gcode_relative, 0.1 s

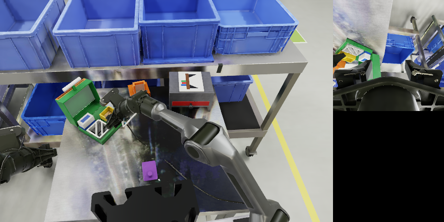R 475 114 54, 44 47 -77, -76 65 -3, 56. L 266 332 160, 64 7 -77, -11 99 0, 71. Camera -116 -6 739, 65 -9 -76, -14 -99 0

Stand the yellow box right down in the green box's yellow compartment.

T1 G91 G1 X0.3 Y-1.6 Z5.8 A0.0 B0.0 C-0.3 S70.8
T2 G91 G1 X4.9 Y-11.9 Z-2.4 A0.5 B1.0 C-3.5 S62.6
